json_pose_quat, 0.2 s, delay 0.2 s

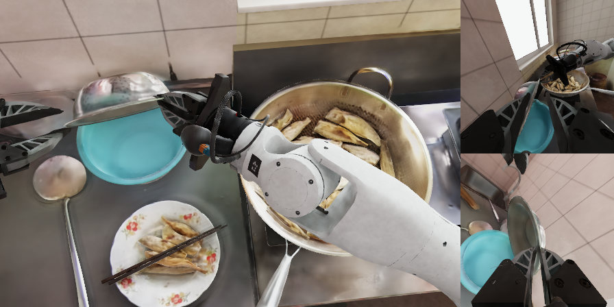R 472 121 267, 61 78 -17, 60 -30 74, 6. L 400 245 327, 49 -82 -30, -87 -46 -17, 34. Camera 113 21 801, 44 -1 -90, -2 -100 0
{"right": {"position": [0.472, 0.121, 0.267], "rotation": [0.018, -0.486, -0.590, -0.644], "gripper": 0.006}, "left": {"position": [0.400, 0.245, 0.327], "rotation": [0.246, 0.663, -0.456, 0.540], "gripper": 0.034}}

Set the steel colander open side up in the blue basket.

{"right": {"position": [0.446, 0.051, 0.293], "rotation": [0.155, -0.615, -0.496, -0.593], "gripper": 0.000}}
